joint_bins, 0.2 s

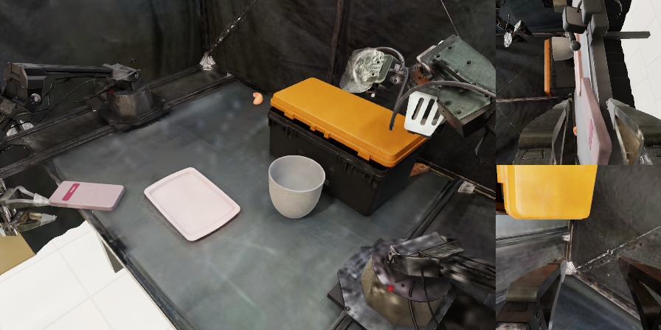R joints -25 -55 42 -39 73 -33, 197 -365 291, 73 13 -67, 66 12 74, 58. L joints -76 68 -35 65 111 -41, -380 190 26, 69 -71 -13, -11 7 -99, 44. Camera -435 -523 610, 54 55 -63, 72 -70 0

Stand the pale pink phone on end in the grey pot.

128 128 128 128 128 128 231 128 129 126 126 130 128 180
